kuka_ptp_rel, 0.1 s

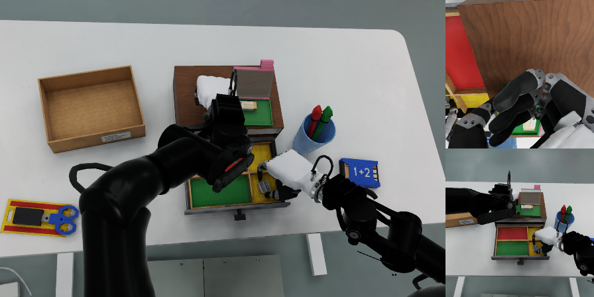R joints 31 -21 36 97 -115 29 -27, 366 -50 38, -19 57 -80, 95 31 -1, 33, tips -45 121 184, -47 174 203, -49 123 148, -68 130 138, -87 137 128. L joints -86 2 16 -57 50 1 40, 529 46 101, 1 -38 -93, 100 1 0, 41, tips 36 106 189, 38 182 200, 43 125 148, 65 130 140, 85 134 133. Camera 136 203 911, 34 -17 -92, -4 -99 17

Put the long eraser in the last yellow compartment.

R: PTP_REL {A1 1.26, A2 0.05, A3 2.11, A4 2.46, A5 2.90, A6 2.99, A7 -3.10}
R: GRIP(38.6)
L: GRIP(0.0)
